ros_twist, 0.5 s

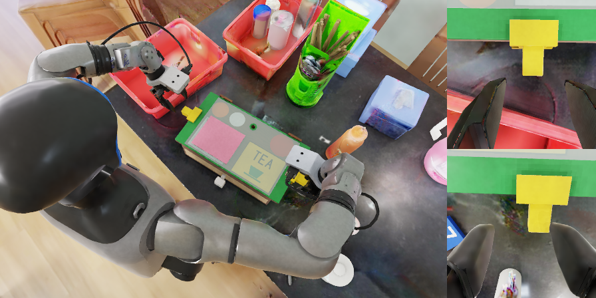R 230 -306 118, -2 25 -97, 99 -12 -5, 46. L 293 81 121, -8 -49 -87, -99 14 2, 48. Camera -4 -202 809, 31 15 -94, 43 -90 -1

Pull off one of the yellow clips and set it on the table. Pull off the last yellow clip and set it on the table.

right_twist: {linear: {x: 0.019, y: -0.002, z: -0.015}, angular: {x: 0.01, y: -0.07, z: -0.06}}
right_gripper: {position: 0.047}
left_twist: {linear: {x: -0.003, y: -0.016, z: -0.018}, angular: {x: -0.03, y: 0.00, z: 0.00}}
left_gripper: {position: 0.048}
